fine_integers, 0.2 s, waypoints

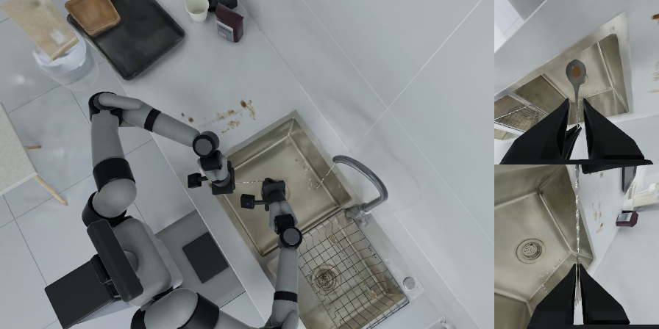R 431 44 281, 21 72 -67, 32 60 74, 6. L 317 104 290, 18 -10 -98, 47 88 0, 22. Camera 223 -163 1567, 14 22 -97, 85 -53 0
43121,4400,28064,5967,27567,12552,587,31691,10384,28956,7188,28508,-801,2246

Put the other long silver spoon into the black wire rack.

43111,4419,28071,5961,27569,12557,13,31695,10385,28959,7188,28507,-801,2678
